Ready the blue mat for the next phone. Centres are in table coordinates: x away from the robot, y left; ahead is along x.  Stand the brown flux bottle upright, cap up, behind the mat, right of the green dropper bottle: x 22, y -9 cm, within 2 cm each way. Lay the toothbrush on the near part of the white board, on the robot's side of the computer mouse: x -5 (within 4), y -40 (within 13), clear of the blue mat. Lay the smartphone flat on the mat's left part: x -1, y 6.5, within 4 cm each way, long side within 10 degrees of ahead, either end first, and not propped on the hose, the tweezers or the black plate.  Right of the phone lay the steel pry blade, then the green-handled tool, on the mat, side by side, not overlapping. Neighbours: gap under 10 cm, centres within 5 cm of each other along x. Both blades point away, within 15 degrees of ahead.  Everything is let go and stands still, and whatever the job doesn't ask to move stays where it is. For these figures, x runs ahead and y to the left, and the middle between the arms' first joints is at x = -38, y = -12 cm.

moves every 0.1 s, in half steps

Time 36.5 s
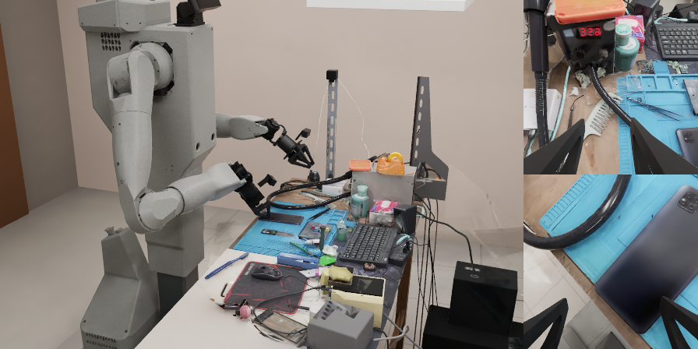C521 R502722745544581539542520411089e412676638 L550688776575559469462500407044e414666845

hold
hold
hold
R500482479502496501500
R501462456500492500500
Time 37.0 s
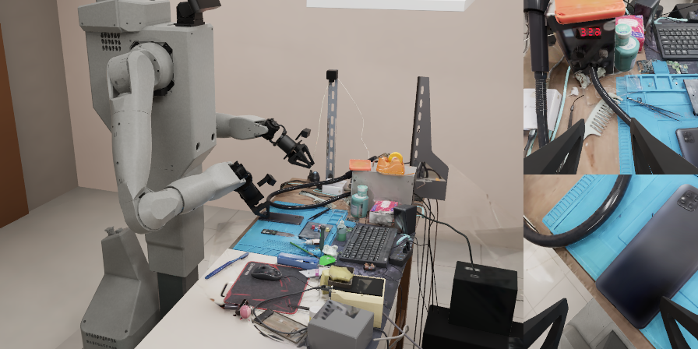C521 R501720743542581541544521413089e413675635 L550688776575559469462500407044e414666845

R520464433496496499494
R537476425493500496494e531458438
R533486439494500498500e536458442
R536488436492502498492
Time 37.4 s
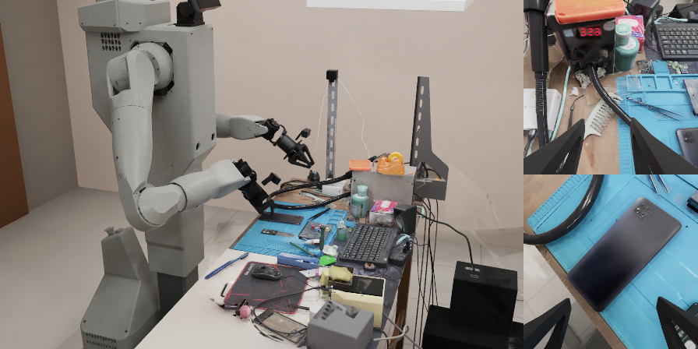C521 R506715731542582538545518412081e417668625 L550688776575559469462500407044e414666845

R548488431493506496492
R542492435495504496500
R522496461e525468466
R524498455494504498492e528464462
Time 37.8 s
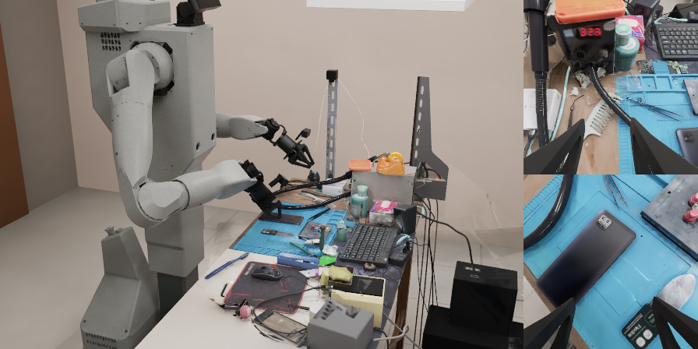C521 R512714721544582536543515411073e419662618 L550688776575559469462500407044e414666845

R538490444492504498492
R553486428491506495500
R531494451495504496500
R523498457496502499492e517468472
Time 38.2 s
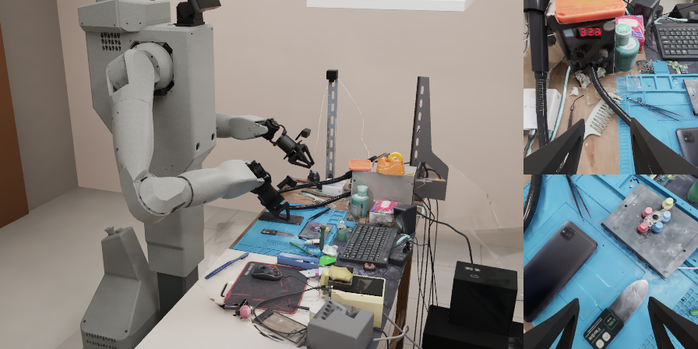C521 R519712710547583530540510409065e423657613 L550688776575559469462500407044e414666845

R527498452496502499492e520464468
R542488435494504498500
R544486442493506494500
R531492451495504496492
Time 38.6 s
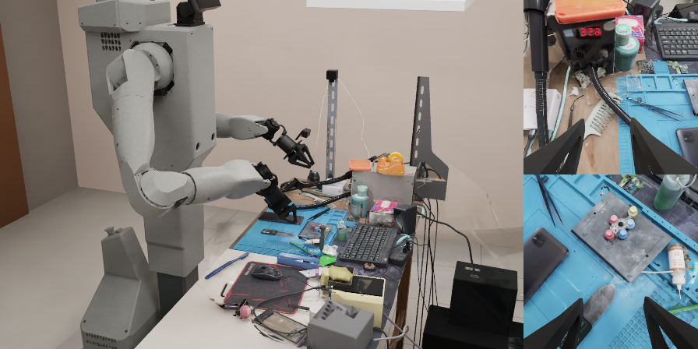C521 R526710699549583526538507408057e425651608 L550688776575559469462500407044e414666845

R525498451494502500492e513470477
R534496441494504500500e518464474
R535488452495504496500
R538486449495506494492
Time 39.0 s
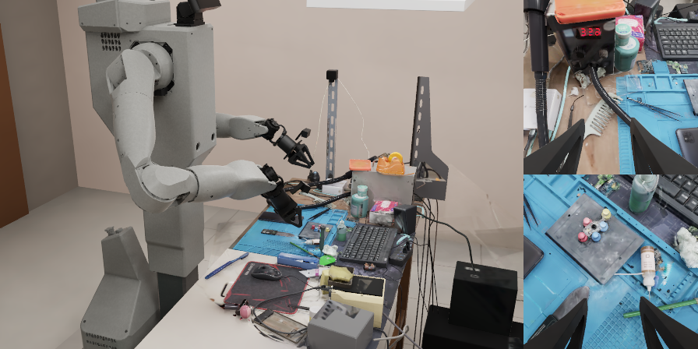C521 R531709691550583523536504407048e427646604 L550688776575559469462500407044e414666845

R528494454494502498492
R523498457496502499500e511474483
R525496457494504498500e513472483
R523492465
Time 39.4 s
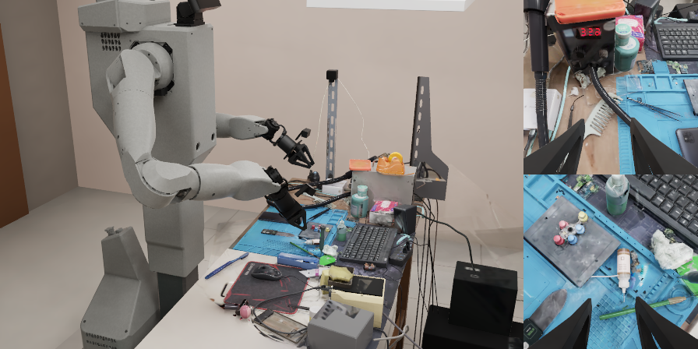C521 R535709683551584520535502406042e429641601 L550688776575559469462500407044e414666845

R515494484476462489500
R503500497453424482500
R502496492440406478500e564412469
R516486488435396474500e571404471
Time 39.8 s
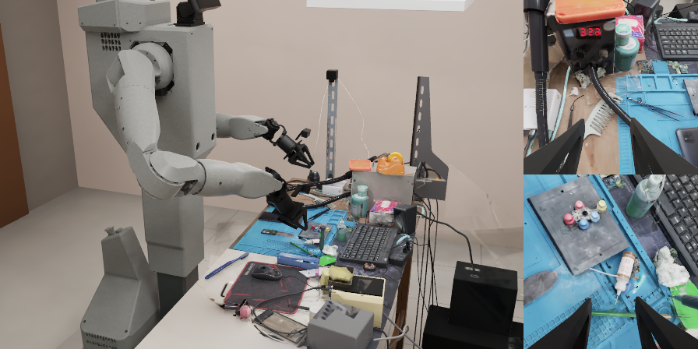C521 R534711684550584522565480427042e434634598 L550688776575559469462500407044e414666845

R519482487426384469500e578394475
R514486488418372467500e583390481
R509490490412360467500e570406488
R507492490404352465500e555428491
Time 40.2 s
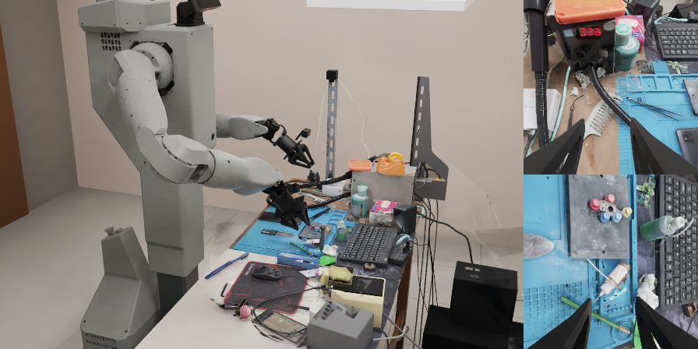C521 R536709684552582522585453474042e442623595 L550688776575559469462500407044e414666845

R505496485398344463500e535450494
R499500481388336462500e522468496
R494508479380328460500e513480498
R495510475373320456500e509486498
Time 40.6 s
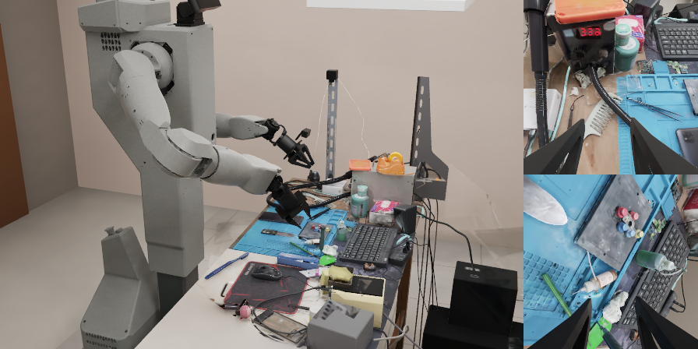C521 R537707686553581526575441530042e444620595 L550688776575559469462500407044e414666845

R494512471366312453500
R497512470361306450500
R500510466357302447500
R502510467356298444500
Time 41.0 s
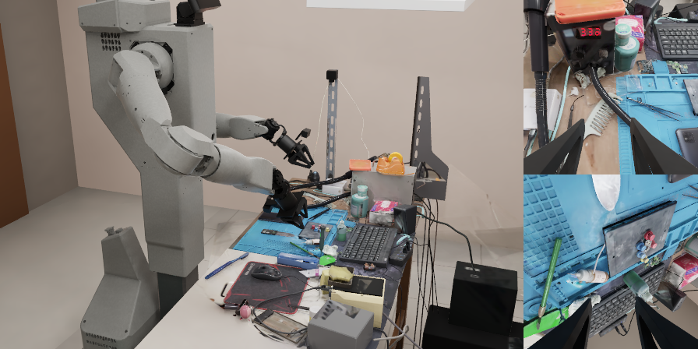C521 R536707687552581528531452582042e445618595 L550688776575559469462500407044e414666845

R505520468376332454500
R507526469398368463500
R511530472418402473500e483548514
R509526478441434482500e473558513
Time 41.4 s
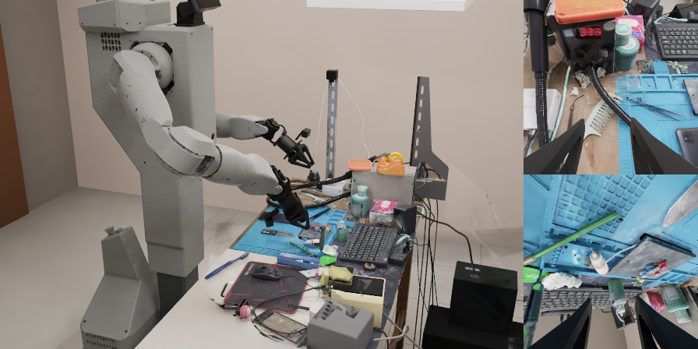C521 R539707685552582523476488596042e445620595 L550688776575559469462500407044e414666845

R505530485465462492500e471562514
R491538495485486500500e475552513
R489536501
R496524505
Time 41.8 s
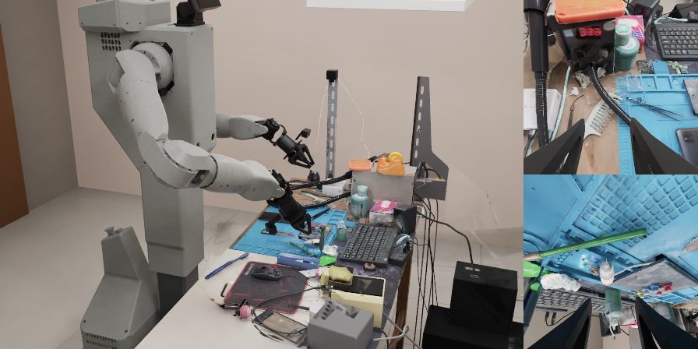C521 R538713683551584520466499594042e442628598 L550688776575559469462500407044e414666845

R508508502e489526509
R509498505e489524507
R496506507
R484516506
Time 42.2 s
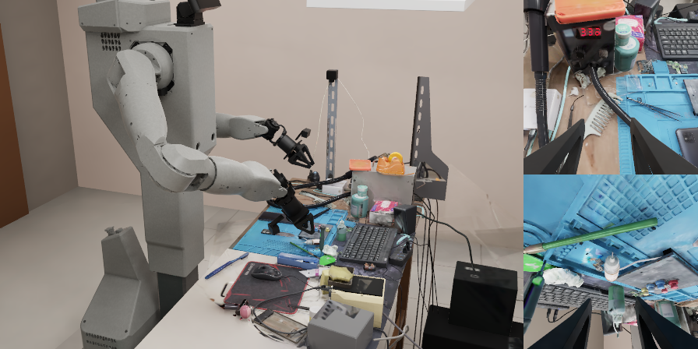C521 R540713683552583519466500594042e441631599 L550688776575559469462500407044e414666845

R495506503
hold
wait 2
R514518502500494500500
R526532504500488500500
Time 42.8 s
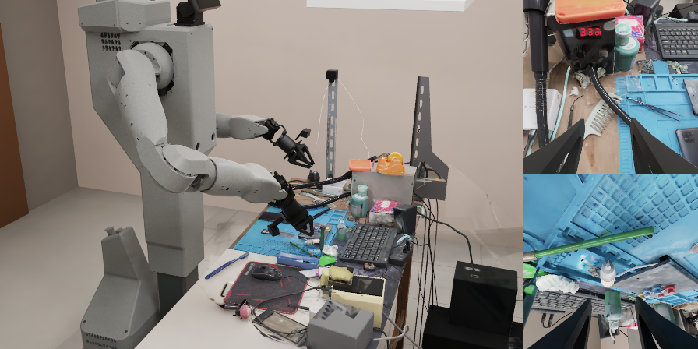C521 R541715684551583522463498593042e441632600 L550688776575559469462500407044e414666845

R525526501498492499500e500534521
R522518504500494500500e492540521
R514524510
R502536507499496504500
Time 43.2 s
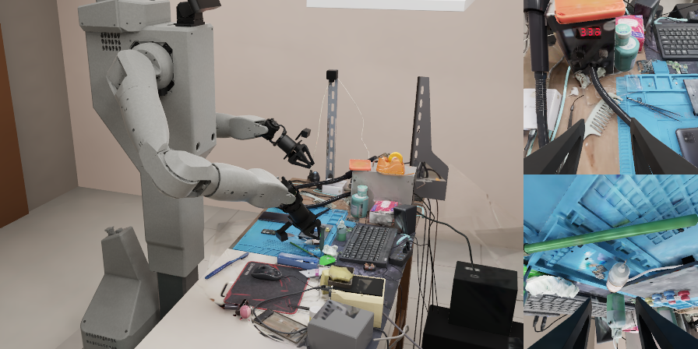C521 R546719684550583524459499591042e442637603 L550688776575559469462500407044e414666845

R500524506
R509510505e494524513
R513508504e492526514
R505518506
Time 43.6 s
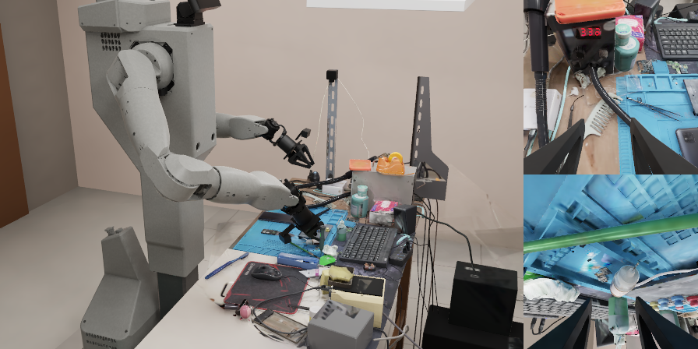C521 R548720684551583523459500591042e442640605 L550688776575559469462500407044e414666845

R495526509
R500520508
R505506504
hold
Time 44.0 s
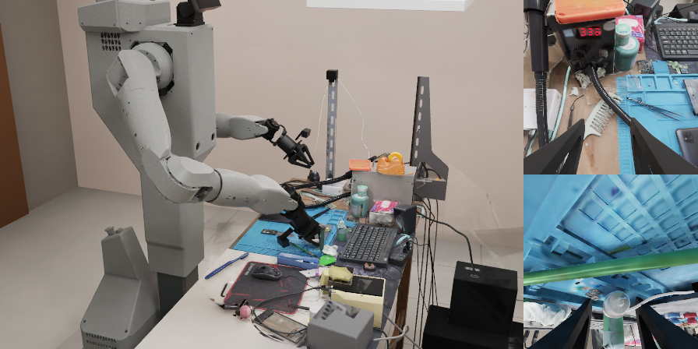C521 R547724685549584524458499591042e442641607 L550688776575559469462500407044e414666845

R502500501501498498495
R502500501501498498495
R502500499500500500492e493510504
R501500498500500500492e493510504
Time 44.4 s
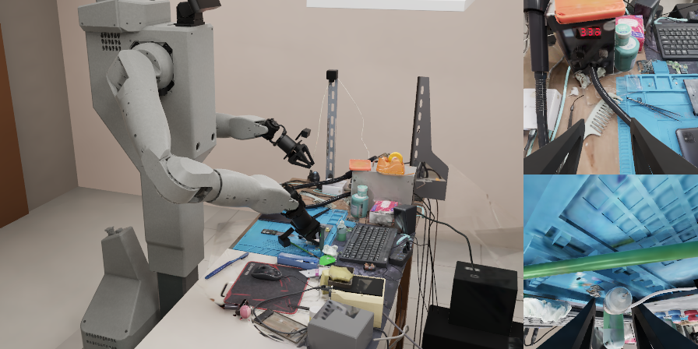C521 R548724685550583524458499591032e442642607 L550688776575559469462500407044e414666845

R498504499500500500492
R495506503500500500492
R500500500500500500492
R502498499500500500492
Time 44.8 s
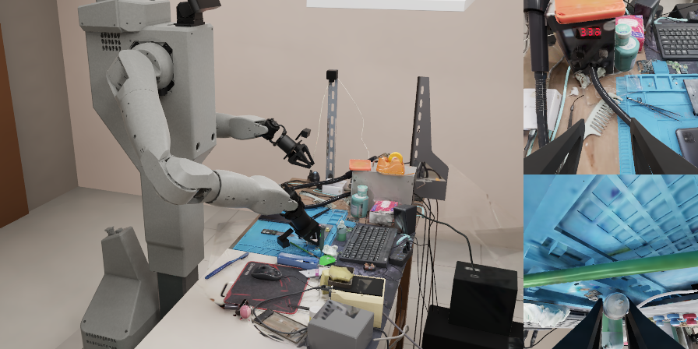C521 R547725686549584524458499591019e442642607 L550688776575559469462500407044e414666845

R502498499500500500492
R502498499500500500492
R500500500500500500494
R500500500500500500495
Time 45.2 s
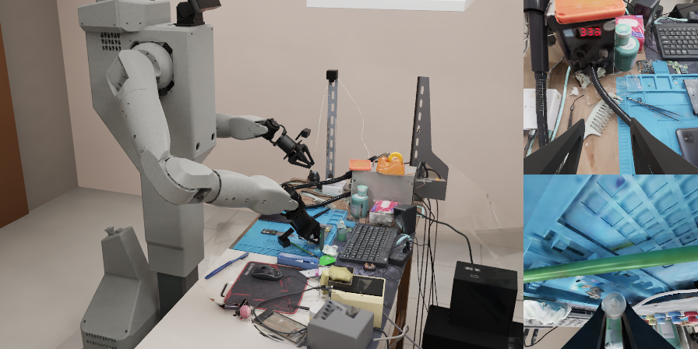C521 R548724686549583524458499591013e441642607 L550688776575559469462500407044e414666845

R500500500500500500495
R500500500500500500495
R500500500500500500506
R498488499
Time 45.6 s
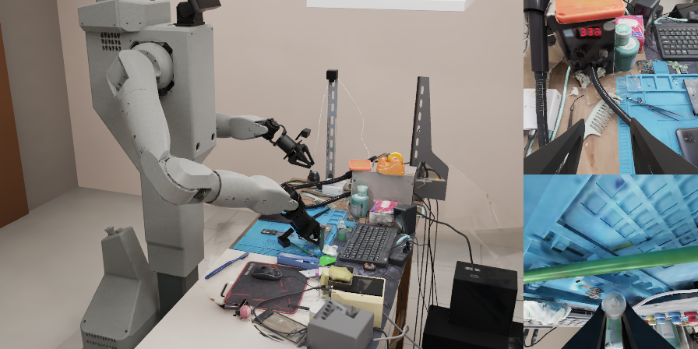C521 R548724685549584524458499591013e441642607 L550688776575559469462500407044e414666845

R497478497
R496458499505500491500
R495446494507500483500
R495440490509500478500
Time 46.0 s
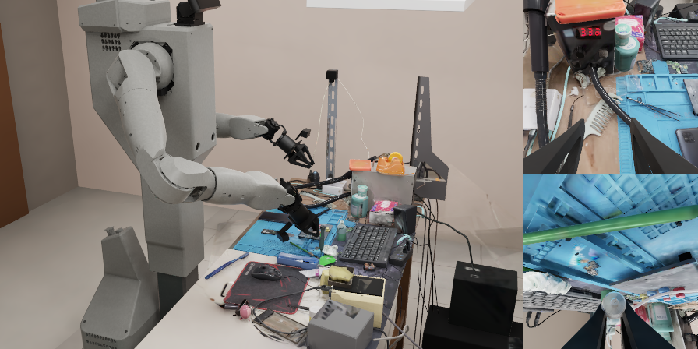C521 R547718686553580527457499590013e439641604 L550688776575559469462500407044e414666845

R493440489511502476500
R493464494528530498500
R491494495528534511500
R490510505539542518500
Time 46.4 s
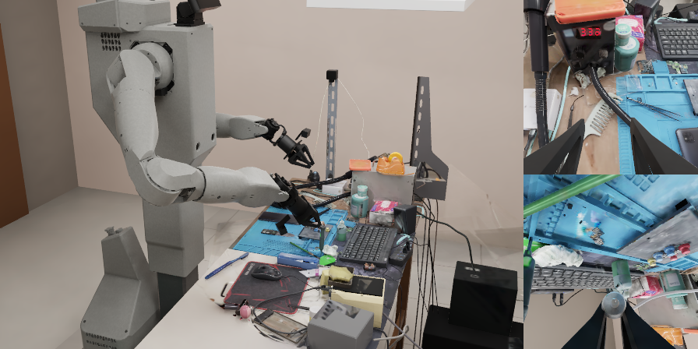C521 R548707683563572528471488595013e431641602 L550688776575559469462500407044e414666845

R487514509530532517500
R492510506540546520500
R496506505557568527500
R496506507566578530500
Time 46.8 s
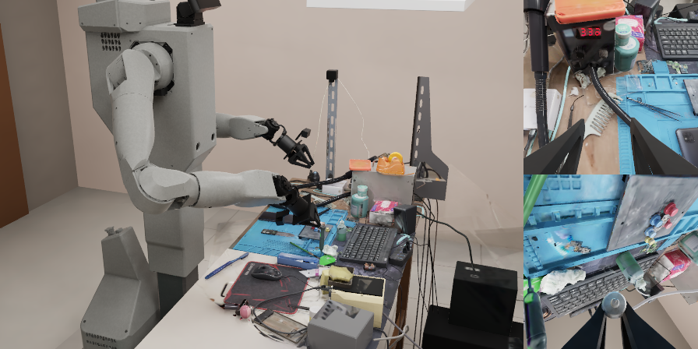C521 R549707682563572529519450584013e426649606 L550688776575559469462500407044e414666845

R483516514567574533500
R481520515567574533500e452568555
R486516512566576532500e453570561
R490512512573584534500e454570570
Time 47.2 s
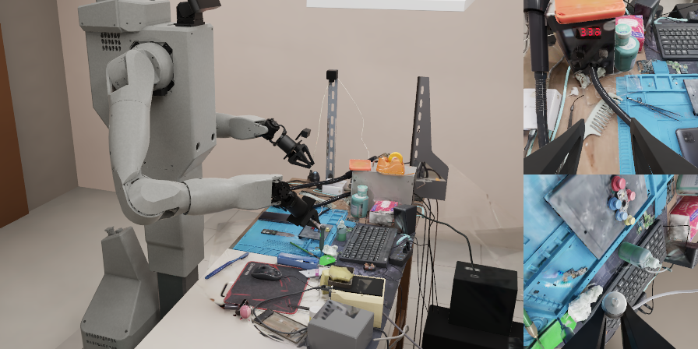C521 R548708682563572529563431535013e418660615 L550688776575559469462500407044e414666845

R487512515578588538500e456572579
R484516518578588540500e455572589
R484516520578586538500e454574603
R487514523577584536500e458576621
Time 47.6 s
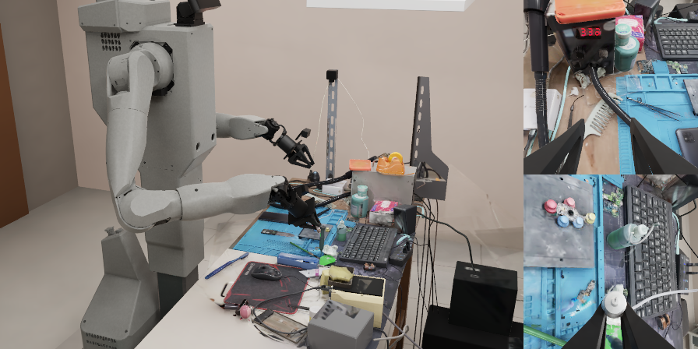C521 R548708681563572528576449461013e411672630 L550688776575559469462500407044e414666845

R487514521578586538500e459576644
R489512524578588538500e465576673
R488510526583592537500e473572709
R514518529567578520500e487558709
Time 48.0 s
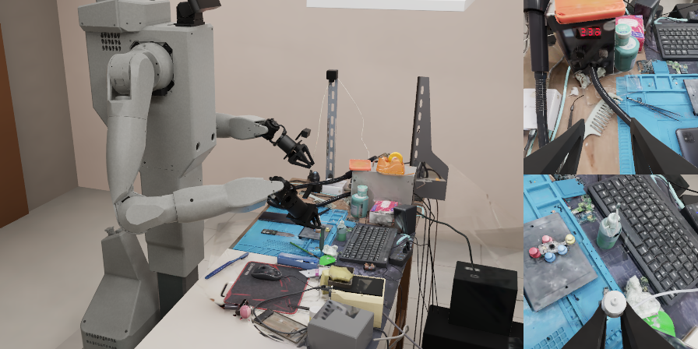C521 R548709681564572527555482419013e407682652 L550688776575559469462500407044e414666845

R536526532553568505500e501546707
R554534537541560496500e513534707
R562538537532554491500e521522694
R552534534524544490500e519512658
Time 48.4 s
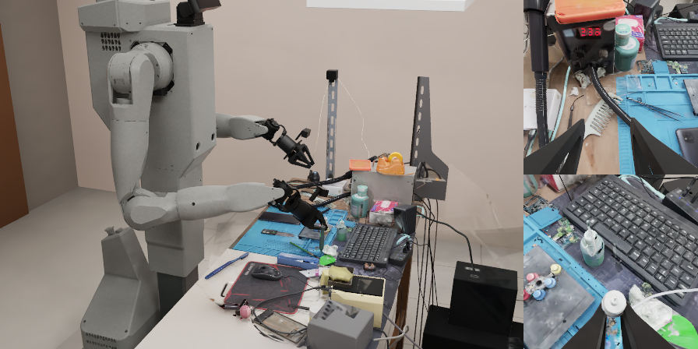C521 R554711683571567521533494406013e408687674 L550688776575559469462500407044e414666845

R550530534520538487500e522506636
R545526532514530488500e520500608
R534522531511520491500e517498576
R524514526508512494500
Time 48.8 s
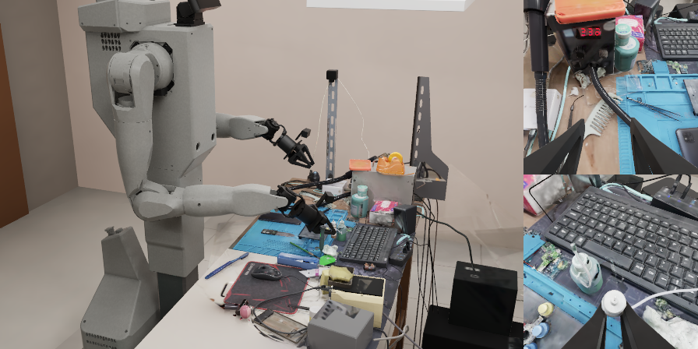C521 R562717688579560512515500401013e411687691 L550688776575559469462500407044e414666845

R512512510503506497500
R506512500
R504512501e501502477
R502514501e500502471
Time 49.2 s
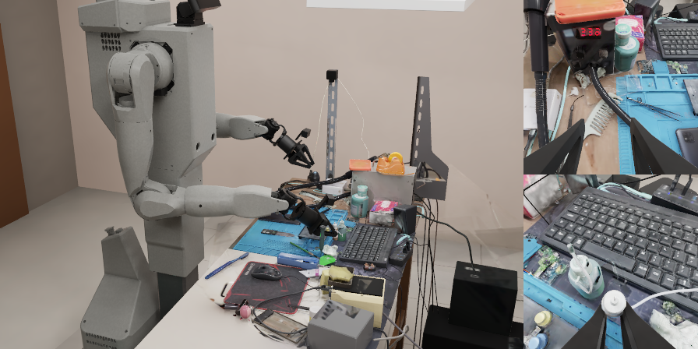C521 R563719688580559511513501401013e411687693 L550688776575559469462500407044e414666845

R502512499
R503510497
R504504499
R504498501
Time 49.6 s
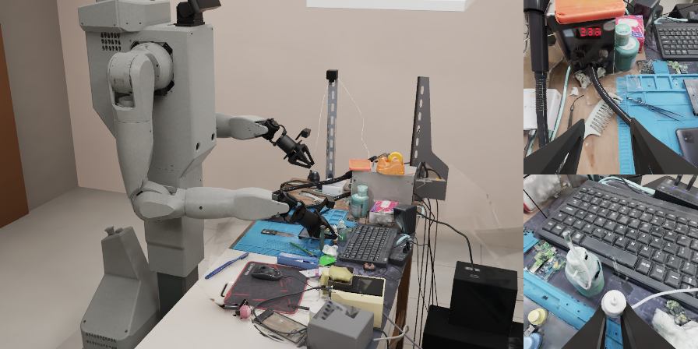C521 R563721688580560511513501401013e411687690 L550688776575559469462500407044e414666845

R504494501
R502496501
R502496501
R502496501
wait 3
R501506502
R503512503
R501516502
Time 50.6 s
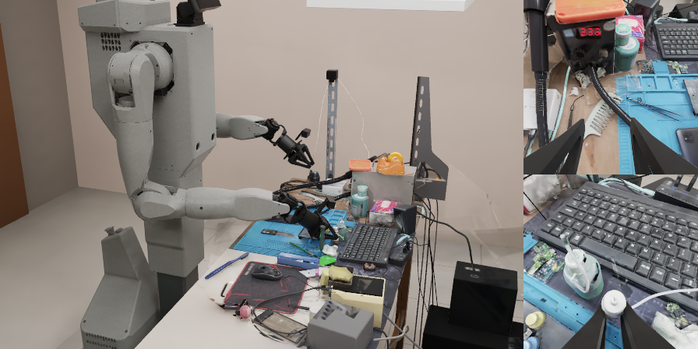C521 R564722688580559511513501401013e412687690 L550688776575559469462500407044e414666845

R499514502e500500485
R499512502e499500481
R500508500
R497508495
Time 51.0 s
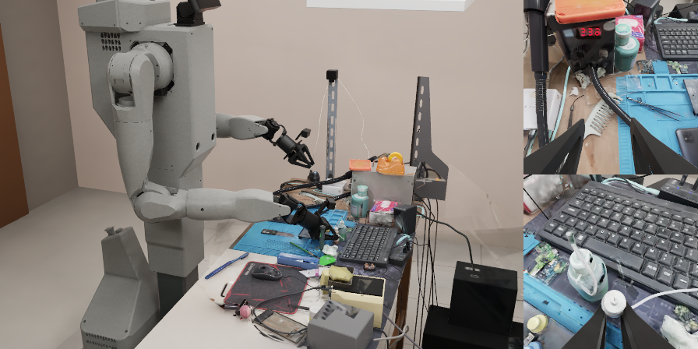C521 R564723690580558512513501401013e412687688 L550688776575559469462500407044e414666845

R497506497499500502520
R497506497500500500520
R499504498500500500512
hold
